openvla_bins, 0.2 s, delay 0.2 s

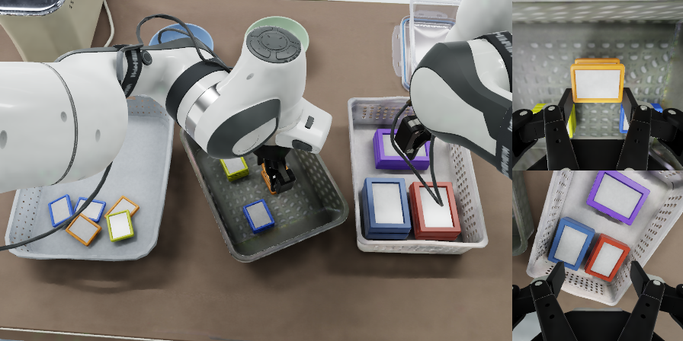R 275 -39 805, 1 48 88, 91 -36 18, 77. L 24 6 929, 1 47 88, 40 81 -44, 57. Camera 858, -1 -48 -88

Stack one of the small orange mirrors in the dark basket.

128 128 128 128 128 128 224 128 131 132 128 128 128 123
